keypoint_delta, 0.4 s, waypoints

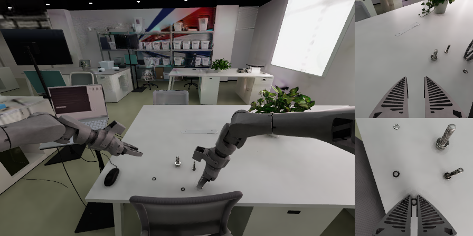R 109 613 480, -26 96 13, 43 0 90, 13. L -207 491 581, 53 70 47, 66 0 -75, 42. Base. Camera 630, 0 45 89, 100 0 0

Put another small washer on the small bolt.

R501496499503501503499501495 L500500500504500497498500504 B500500501
